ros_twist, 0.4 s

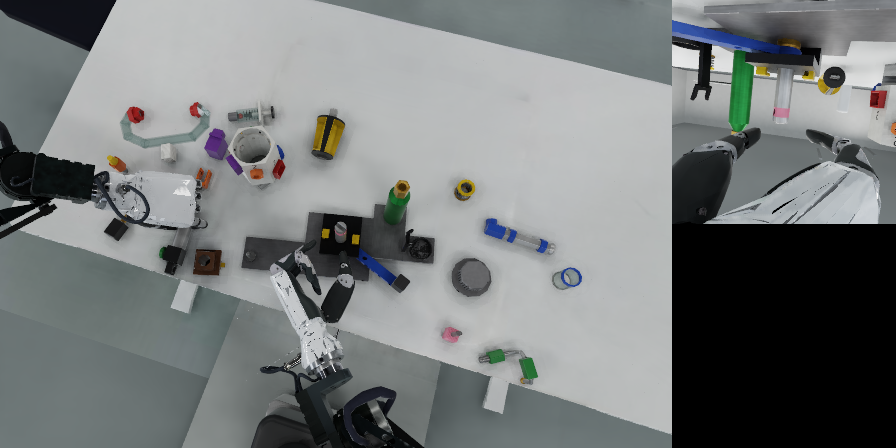R 370 57 95, 96 -6 -27, 3 99 -11, 40, tips 0 98 197, -1 168 206, -11 117 143, -31 122 144, -48 129 144. L 337 306 16, -16 -4 -99, 36 -93 -2, 23, tips 26 104 197, 28 158 206, 31 119 145, 49 121 142, 66 128 140. Camera 241 -21 760, 25 12 -96, 36 -93 -2

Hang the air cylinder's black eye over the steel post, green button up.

right_twist: {linear: {x: 0.000, y: 0.000, z: 0.000}, angular: {x: 0.00, y: 0.00, z: 0.00}}
right_gripper: {position: 0.046}
right_thumb: {thumb_x: 0.000, thumb_y: 0.000, thumb_z: 0.000}
right_index: {index_x: 0.000, index_y: 0.000, index_z: 0.000}
right_middle: {middle_x: 0.000, middle_y: 0.000, middle_z: 0.000}
right_ring: {ring_x: 0.000, ring_y: 0.000, ring_z: 0.000}
right_little: {little_x: 0.000, little_y: 0.000, little_z: 0.000}
left_twist: {linear: {x: -0.004, y: -0.001, z: 0.080}, angular: {x: 0.00, y: 0.01, z: 0.00}}
left_gripper: {position: 0.000}
left_thumb: {thumb_x: 0.000, thumb_y: 0.000, thumb_z: 0.000}
left_index: {index_x: 0.000, index_y: 0.000, index_z: 0.000}
left_middle: {middle_x: 0.000, middle_y: 0.000, middle_z: 0.000}
left_ring: {ring_x: 0.000, ring_y: 0.000, ring_z: 0.000}
left_little: {little_x: 0.000, little_y: 0.000, little_z: 0.000}
